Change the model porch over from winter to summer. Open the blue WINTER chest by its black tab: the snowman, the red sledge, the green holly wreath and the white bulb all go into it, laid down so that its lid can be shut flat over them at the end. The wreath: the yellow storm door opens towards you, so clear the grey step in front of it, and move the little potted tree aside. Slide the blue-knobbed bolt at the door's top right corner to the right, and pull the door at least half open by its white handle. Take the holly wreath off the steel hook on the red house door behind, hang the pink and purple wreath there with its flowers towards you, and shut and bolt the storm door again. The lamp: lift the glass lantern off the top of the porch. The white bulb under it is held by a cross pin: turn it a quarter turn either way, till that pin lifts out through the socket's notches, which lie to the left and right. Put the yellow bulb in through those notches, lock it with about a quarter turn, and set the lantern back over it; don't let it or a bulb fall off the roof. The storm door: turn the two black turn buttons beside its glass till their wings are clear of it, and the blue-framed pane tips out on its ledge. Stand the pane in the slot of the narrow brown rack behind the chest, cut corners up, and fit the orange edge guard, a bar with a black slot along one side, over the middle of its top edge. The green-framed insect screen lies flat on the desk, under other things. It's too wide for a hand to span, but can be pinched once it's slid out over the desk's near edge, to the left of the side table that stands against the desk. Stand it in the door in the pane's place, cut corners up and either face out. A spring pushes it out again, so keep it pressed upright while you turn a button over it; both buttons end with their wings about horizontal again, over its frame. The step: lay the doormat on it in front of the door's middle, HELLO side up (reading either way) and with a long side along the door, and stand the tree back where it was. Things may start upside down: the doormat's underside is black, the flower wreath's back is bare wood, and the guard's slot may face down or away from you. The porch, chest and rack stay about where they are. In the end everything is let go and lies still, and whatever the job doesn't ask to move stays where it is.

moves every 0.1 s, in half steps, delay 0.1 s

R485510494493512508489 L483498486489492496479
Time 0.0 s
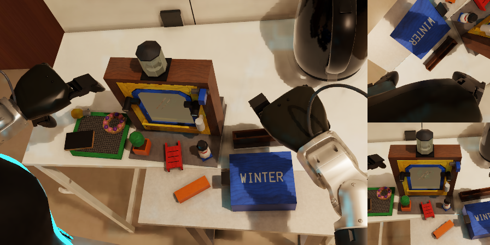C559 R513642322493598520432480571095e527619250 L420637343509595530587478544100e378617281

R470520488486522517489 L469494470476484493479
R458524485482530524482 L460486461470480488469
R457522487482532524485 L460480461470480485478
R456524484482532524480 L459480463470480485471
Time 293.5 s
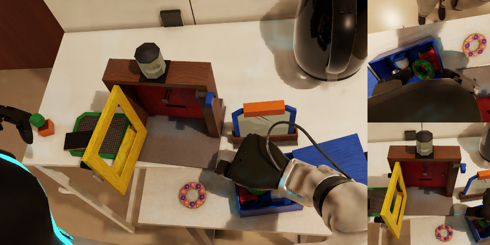C559 R497664310487599506404486524058e527599271 L396632322527594478560502580028e374582270

R499506495497500501506
R499504495497500501506
R499504495497500501506
R499504495498500499506
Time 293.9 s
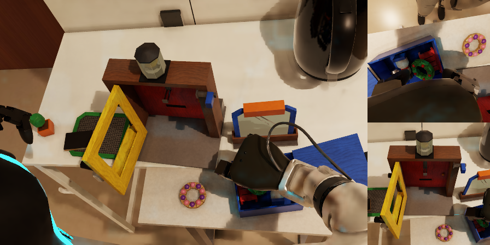C559 R497664310487599506404486524059e527599271 L396632322527594478560502580028e374582270

R500504496498500499505
R500504496498500499505
R498504496497500501505
R499504497497500501505
R499502497498500499505
R499502497498500499505
R499502497498500499505
R499502497498500499505
R499502497498500499505
R499502497498500499505
R499502497498500499505
R499502497498500499505
R499476497498500499505
R502448497498500499505
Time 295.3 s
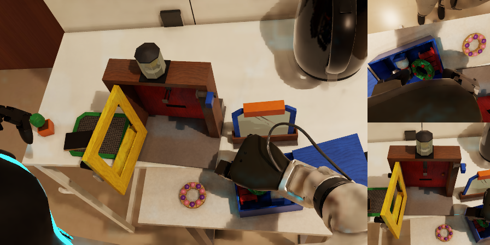C559 R498664309489599505404488524060e528598270 L396632322527594478560502580028e374582270

R508438486496502507500
R512440484497506512500
R523466465492514518491
R532486449489522524491
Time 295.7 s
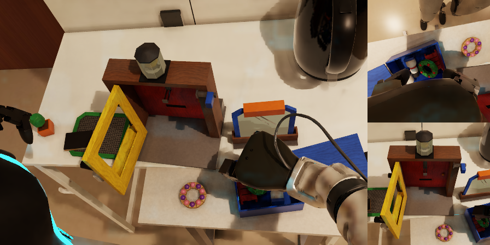C559 R501656305485599500405486529060e529593265 L396632322527594478560502580028e374582270

R526496459493518521495
R526500462492522523491
R531504458491526525492
R539508453488534525488
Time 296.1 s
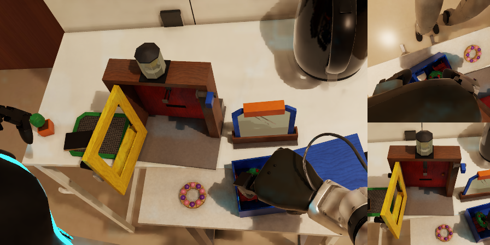C559 R506657295472596494413477543052e531593259 L396632322527594478560502580028e374582270

R535510455488536525491
R532510461488538525488
R532512465487538523491
R531512470488538521488
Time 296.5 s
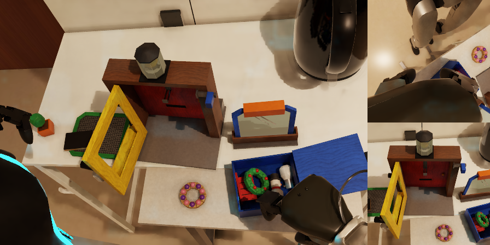C559 R510660286456590491427471562040e531595256 L396632322527594478560502580028e374582270

R529512473488540521491
R529512477489542519489
R530512480489542519492
R531512483490542517489
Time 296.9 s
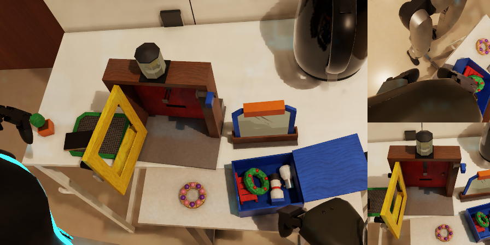C559 R514663281444582494447470580029e531598255 L396632322527594478560502580028e374582270

R531512486488542516491
R532512488489544515488
R533512491489544515492e499520481
R537510496489544512491e499518478
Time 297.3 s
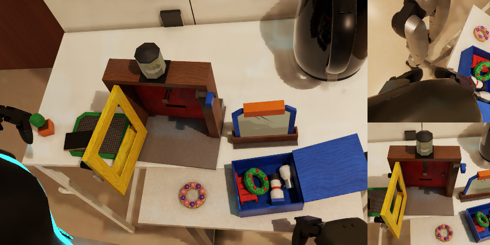C559 R517667277434575500472475592017e531602254 L396632322527594478560502580028e374582270

R538506506492544509493
R540504514493544508493
R541506510491546508500
R545506510492548507494
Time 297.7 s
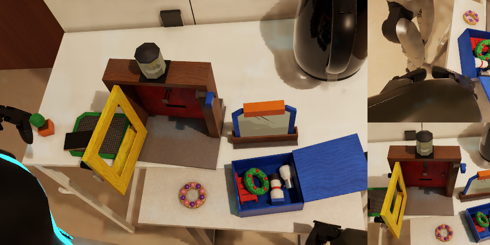C559 R521669278430570512497480598006e531605251 L396632322527594478560502580028e374582270

R547506511492548507500
R548504516491548504500
R551502520491548504500
R553502524492548502500
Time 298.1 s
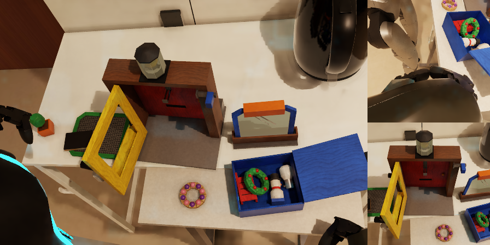C559 R527670282431567527524487596000e531606251 L396632322527594478560502580028e374582270

R557500526495550501500
R562496533496550500500
R563494539497550501500
R563492543498548499500
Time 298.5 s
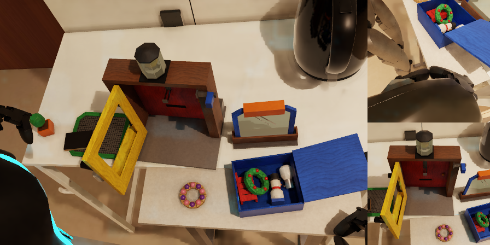C559 R535670288438566542549491587000e531605252 L396632322527594478560502580028e374582270

R559492541498546499500
R542492527499532497500
R532494525499520497500
R522496526500512496500
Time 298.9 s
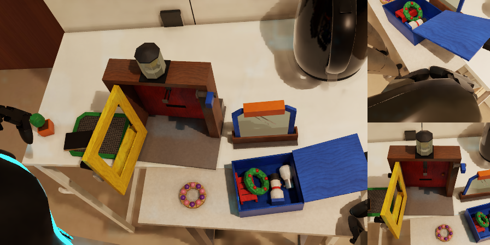C559 R541670295446565553565493576000e531604254 L396632322527594478560502580028e374582270

R522494531500512496500
R521494519500510496500
R519494515500508496500
R514494515501504494500
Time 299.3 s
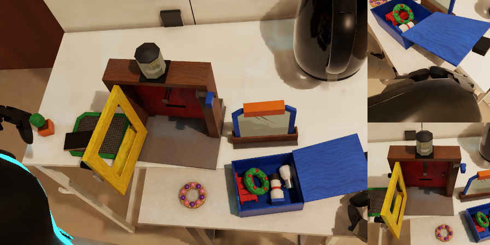C559 R541670299447565554567493574000e531605256 L396632322527594478560502580028e374582270

R515494518501504494500
R516494516501504494500
R518492517501504494500
R518492517501504494500
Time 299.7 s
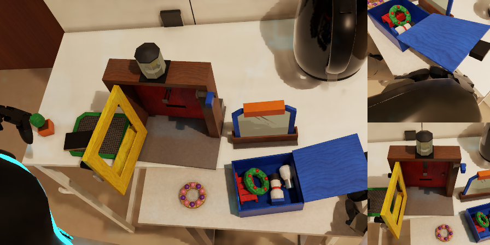C559 R541670302447565554567493574000e530605257 L396632322527594478560502580028e374582270

R515492513501504494500
R517492507501504494500
R517492503501504494500
R515492502502504497500
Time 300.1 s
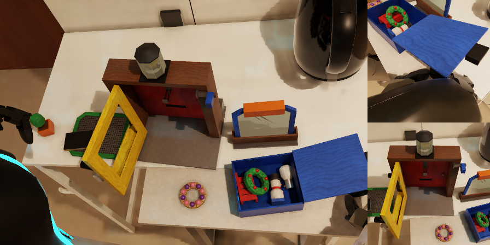C559 R541670303448566554567493574000e530605258 L396632322527594478560502580028e374582270

R515492502502504497500
R515492502503504495500
R513494501
R511494502
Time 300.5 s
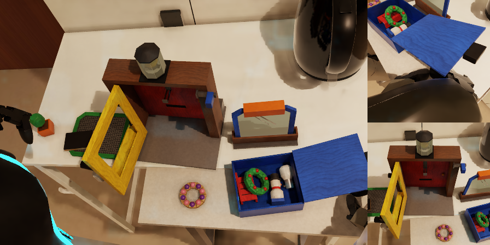C559 R542670303449566555568492573000e530605258 L396632322527594478560502580028e374582270

R506496501
hold
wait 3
R498466499
R496434500501496498500
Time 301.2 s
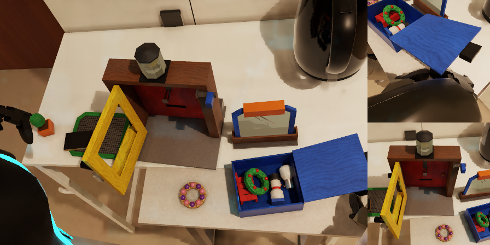C559 R544667304451566557569489572000e531602256 L396632322527594478560502580028e374582270

R476422493499484495500
R458432489495472493500
R439438490497466489500
R429444491499462486500
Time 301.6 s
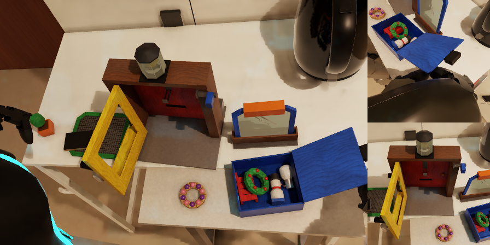C559 R542651304450568554561483577000e531591250 L396632322527594478560502580028e374582270

R416454493501462487500
R413460499502462485500
R431476500502470489500
R427484502502470489500
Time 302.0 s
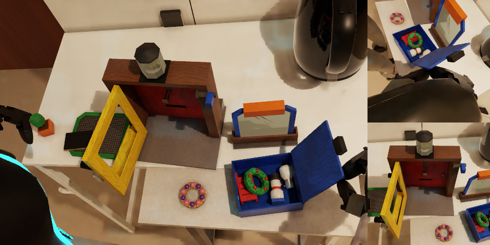C559 R530643302447572545544478587000e529585243 L396632322527594478560502580028e374582270

R418488502503470488500
R429490503503474490500
R428500505504474489500
R423508506505470487500
